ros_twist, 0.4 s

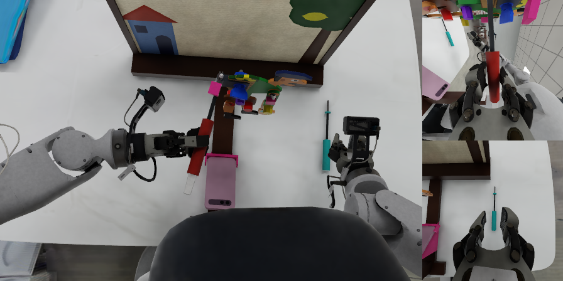R 361 -288 152, 74 -1 -68, -3 -100 -2, 32. L 321 48 310, 11 -99 -3, -2 -3 100, 26. Camera 193 31 1072, 17 0 -99, 1 -100 0

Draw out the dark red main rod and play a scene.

right_twist: {linear: {x: 0.000, y: -0.002, z: 0.000}, angular: {x: -0.01, y: 0.01, z: 0.00}}
right_gripper: {position: 0.034}
left_twist: {linear: {x: -0.024, y: -0.017, z: 0.004}, angular: {x: -0.04, y: 0.05, z: 0.11}}
left_gripper: {position: 0.000}
